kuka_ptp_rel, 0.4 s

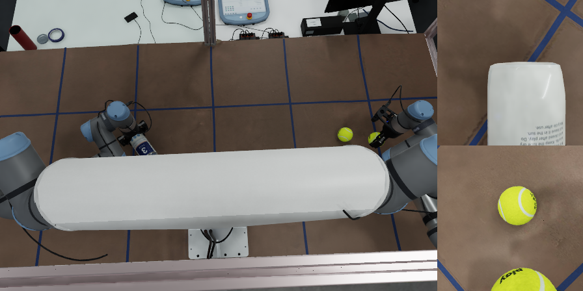R joints 74 -114 103 -60 140 -19, 333 -730 139, 0 12 -99, 70 -71 -9, 67. L joints -40 -99 -111 -99 -117 -96, 409 352 103, 0 0 -100, 58 -81 0, 73. Camera -172 -24 1587, 34 0 -94, -5 -100 -2

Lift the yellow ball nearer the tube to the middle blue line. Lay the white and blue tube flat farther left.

R: PTP_REL {A1 -3.64, A2 2.34, A3 2.38, A4 7.79, A5 4.36, A6 11.96}
R: GRIP(27.9)
L: PTP_REL {A1 2.25, A2 3.73, A3 3.56, A4 -8.06, A5 1.51, A6 -4.60}
L: GRIP(33.3)
